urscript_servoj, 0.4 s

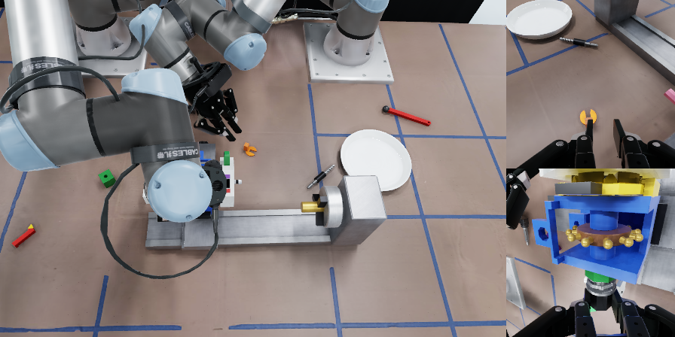R joints 106 -54 69 -74 -98 282, 535 -129 136, -47 -27 -84, 87 2 -49, 27. L joints -139 -115 -109 -61 131 -113, 367 17 77, 37 58 -73, 85 -53 0, 25. Camera 869 17 792, -49 6 -87, 2 100 5
servoj([1.8417, -0.9406, 1.1991, -1.2933, -1.7178, 4.9258]) # right
rq_move(175) # right
servoj([-2.4233, -2.0024, -1.8954, -1.0688, 2.2900, -1.9646]) # left
rq_move(183) # left

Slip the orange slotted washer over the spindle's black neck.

servoj([1.8434, -0.9421, 1.2010, -1.2951, -1.7134, 4.9258]) # right
rq_move(255) # right
servoj([-2.4262, -2.0216, -1.8740, -1.1258, 2.2706, -2.0507]) # left
rq_move(184) # left
